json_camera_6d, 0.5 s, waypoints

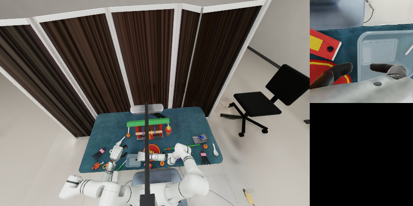R -134 537 1135, -24 67 70, -97 -16 -18, 30, tips 1 102 112, -9 126 137, -14 82 80, -29 82 69, -48 84 66. L -235 394 1001, 65 16 74, 11 -99 11, 32, tips -4 95 113, 14 121 138, 14 82 76, 29 81 63, 47 85 58. Camera 1255, -4 -69 -73
{"right": {"position": [-0.134, 0.537, 1.135], "rotation": [0.005, 0.726, -0.687, -0.970, -0.163, -0.179], "gripper": 0.030, "thumb": [0.001, 0.102, 0.112], "index": [-0.009, 0.126, 0.137], "middle": [-0.014, 0.082, 0.080], "ring": [-0.029, 0.082, 0.069], "little": [-0.048, 0.084, 0.066]}, "left": {"position": [-0.235, 0.394, 1.001], "rotation": [-0.752, -0.011, 0.659, 0.113, -0.987, 0.112], "gripper": 0.032, "thumb": [-0.004, 0.095, 0.113], "index": [0.014, 0.121, 0.138], "middle": [0.014, 0.082, 0.076], "ring": [0.029, 0.081, 0.063], "little": [0.047, 0.085, 0.058]}}

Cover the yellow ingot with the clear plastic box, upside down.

{"right": {"position": [-0.137, 0.557, 1.157], "rotation": [0.006, 0.727, -0.686, -0.971, -0.161, -0.179], "gripper": 0.030, "thumb": [0.001, 0.102, 0.112], "index": [-0.009, 0.126, 0.137], "middle": [-0.014, 0.082, 0.080], "ring": [-0.029, 0.082, 0.069], "little": [-0.048, 0.084, 0.066]}, "left": {"position": [-0.235, 0.394, 1.001], "rotation": [-0.752, -0.011, 0.659, 0.113, -0.987, 0.112], "gripper": 0.037, "thumb": [-0.004, 0.096, 0.113], "index": [0.014, 0.121, 0.137], "middle": [0.014, 0.082, 0.076], "ring": [0.029, 0.081, 0.063], "little": [0.047, 0.085, 0.058]}}
